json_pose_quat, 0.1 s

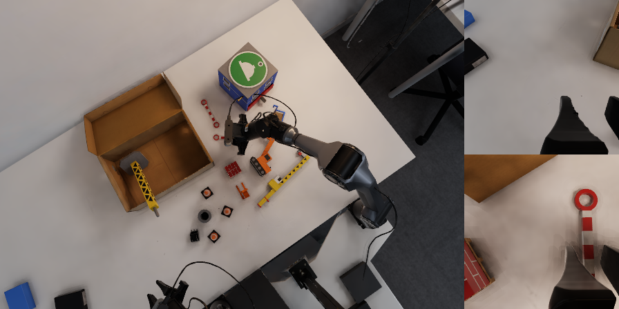R 466 -66 14, 28 39 -87, 80 -59 -1, 27. L 189 373 208, 72 32 -62, 40 -92 -2, 35. Camera 270 65 1088, 13 -9 -99, -56 -83 0
{"right": {"position": [0.466, -0.066, 0.014], "rotation": [0.116, -0.865, -0.435, -0.222], "gripper": 0.027}, "left": {"position": [0.189, 0.373, 0.208], "rotation": [0.096, -0.881, -0.180, -0.427], "gripper": 0.035}}

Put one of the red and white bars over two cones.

{"right": {"position": [0.470, -0.060, 0.012], "rotation": [0.117, -0.864, -0.431, -0.232], "gripper": 0.026}, "left": {"gripper": 0.036}}
